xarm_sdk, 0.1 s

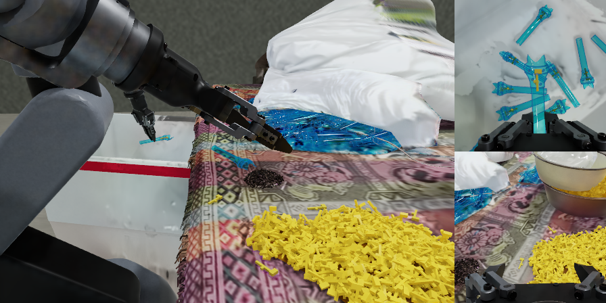R 304 -332 152, 79 21 -57, 26 -96 2, 90. L 132 493 -127, 25 13 -96, 58 -82 3, 15. Camera 181 -737 301, 16 92 -37, 98 -18 0
right.set_servo_cartesian([304.3, -331.9, 151.9, 178.5, -55.2, 16.5])
right.set_gripper_position(850)
left.set_servo_cartesian([131.8, 492.5, -127.1, 178.0, -16.1, 35.8])
left.set_gripper_position(139)

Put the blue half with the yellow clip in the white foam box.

left.set_servo_cartesian([117.0, 511.6, -193.0, 179.4, -18.2, 34.9])
left.set_gripper_position(0)
